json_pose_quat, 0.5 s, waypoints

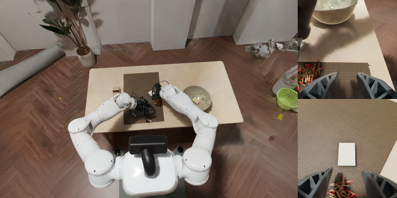R 598 -63 49, 46 33 -82, 57 -82 0, 45. L 449 -33 97, 4 -78 -62, -100 -5 0, 26. Camera -118 -1 1262, 49 -1 -87, -3 -100 -1
{"right": {"position": [0.598, -0.063, 0.049], "rotation": [0.091, -0.911, -0.287, -0.283], "gripper": 0.045}, "left": {"position": [0.449, -0.033, 0.097], "rotation": [0.298, 0.654, -0.619, 0.315], "gripper": 0.026}}

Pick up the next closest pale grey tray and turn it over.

{"right": {"position": [0.623, -0.045, 0.016], "rotation": [0.090, -0.910, -0.287, -0.285], "gripper": 0.046}, "left": {"rotation": [0.298, 0.654, -0.620, 0.315], "gripper": 0.025}}
